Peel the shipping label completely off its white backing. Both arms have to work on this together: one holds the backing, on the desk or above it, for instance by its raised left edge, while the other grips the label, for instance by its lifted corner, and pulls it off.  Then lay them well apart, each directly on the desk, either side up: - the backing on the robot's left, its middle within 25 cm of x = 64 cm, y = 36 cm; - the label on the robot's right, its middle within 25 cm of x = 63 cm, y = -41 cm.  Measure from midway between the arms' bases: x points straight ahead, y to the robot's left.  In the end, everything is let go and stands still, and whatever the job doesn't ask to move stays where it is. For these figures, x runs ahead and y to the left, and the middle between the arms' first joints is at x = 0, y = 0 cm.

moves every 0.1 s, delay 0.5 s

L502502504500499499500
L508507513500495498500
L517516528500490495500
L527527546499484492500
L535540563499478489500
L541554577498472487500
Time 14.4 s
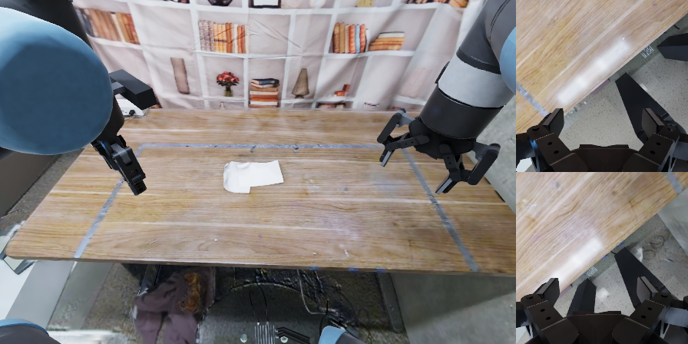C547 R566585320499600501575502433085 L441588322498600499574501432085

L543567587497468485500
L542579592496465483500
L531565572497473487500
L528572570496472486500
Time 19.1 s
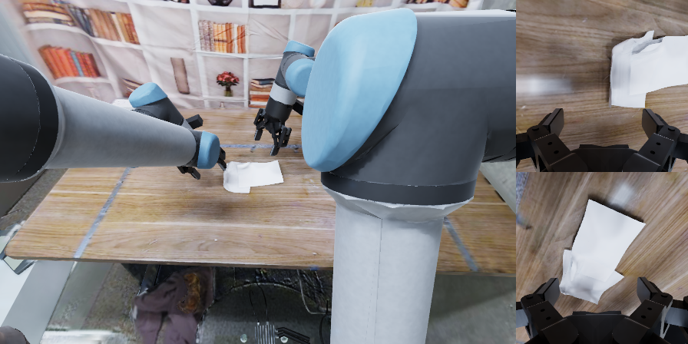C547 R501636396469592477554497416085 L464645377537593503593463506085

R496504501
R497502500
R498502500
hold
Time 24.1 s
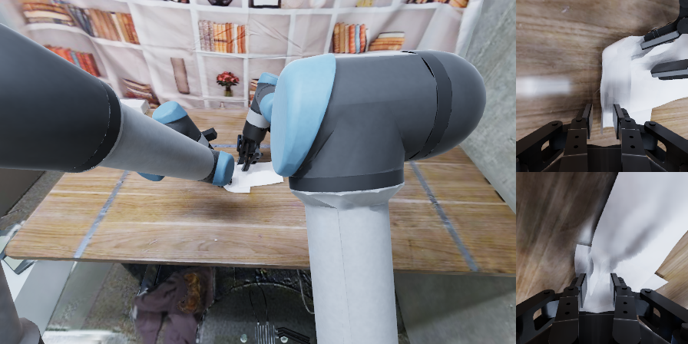C547 R485655395467591473552493415027 L472658379537593503592463506024

hold
R500500500500501500473 L500499500500500500488
R500500500500501501473
R500500500500501501473
L500499501
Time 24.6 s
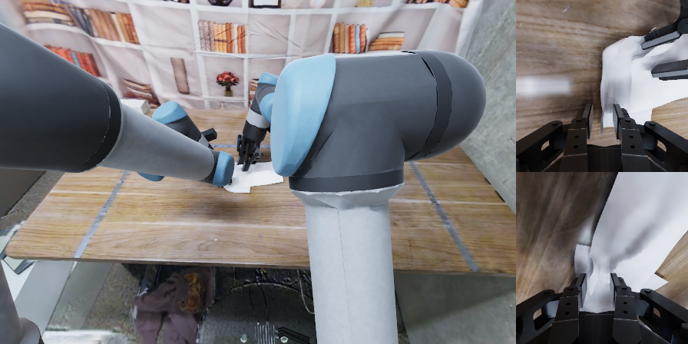C547 R485655395467591473552493415027 L472658379537593503592463507018

R501499500500500500482 L500498501
hold
R501497501
R501495501
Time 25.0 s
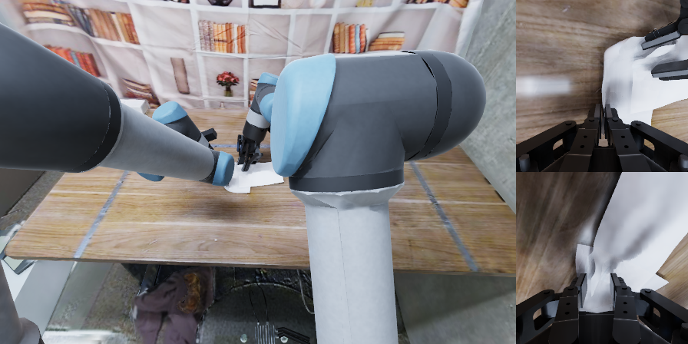C547 R485655395467591473551493414023 L472658379537593503592463507003

R504490501
R506484500
R508479501
R510476501
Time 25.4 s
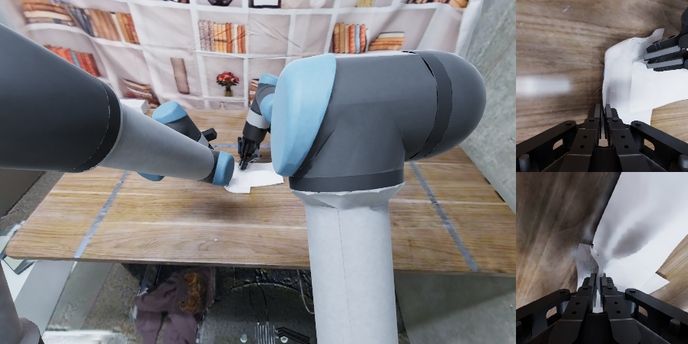C547 R485655395467590473551493414004 L472658379537593503592463507003

R512475501499501497496
R514475501497502493496
R516475501496502490496
R516476501495503489496
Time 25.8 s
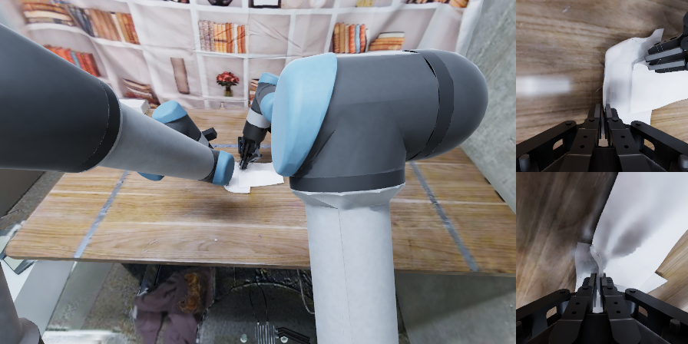C547 R485654395467590472551493414004 L472658379537593503593463507003

R513480501496502491496
R512482500496502491496 L499498500
R512483500496502491496 L498496500
R512484500496502491496 L498494500
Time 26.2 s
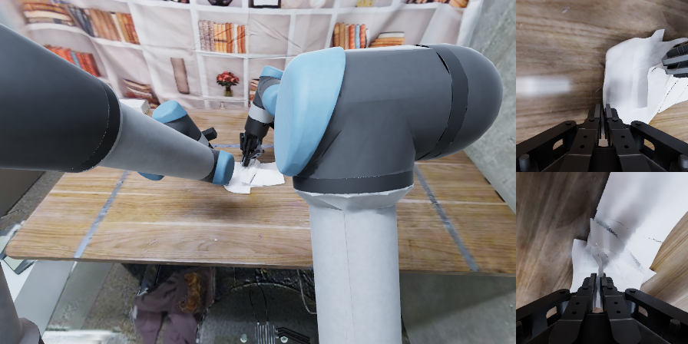C547 R488650395469591471550490414004 L472658379537593503592463507003

R512485500496502491496 L498493500
R512487500496502491496 L498493499
R511489500497501492496 L498493499
R509491500497501493496 L498494499
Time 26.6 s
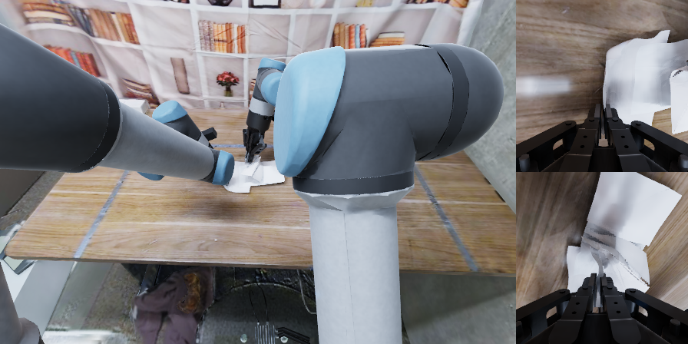C547 R491646394475592468547483414004 L472658379537593503592463507003

R511490499496501492496 L496491500
R514489499495502490496 L494487500
R517488498494502488496 L492484500
R519487498494503487496 L490482500
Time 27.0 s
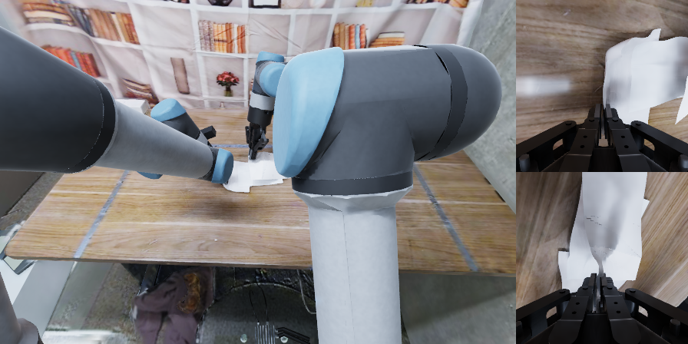C547 R494642394481592465544476413004 L471656379537593503592463507003

R515490499495502490496 L492485500
R511493499497501493496 L494490500
R506496500498501496496 L497494500
R503498500 L498497500
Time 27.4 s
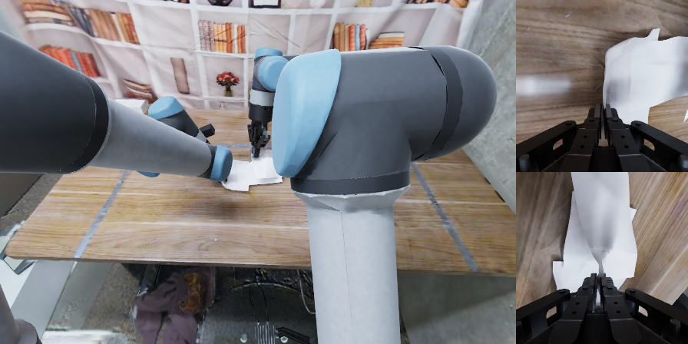C547 R497640394487592463541471414004 L471654379537593503592463507003

hold
hold
hold
hold
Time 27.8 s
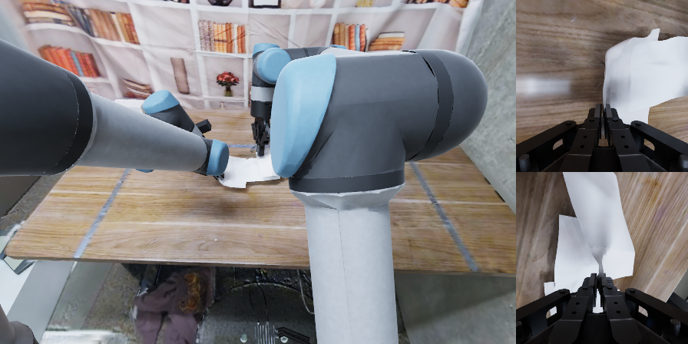C547 R501638394494591459536464414004 L469650379537593503592463507003

hold
hold
R520503504500500498496
R571510511499501494496
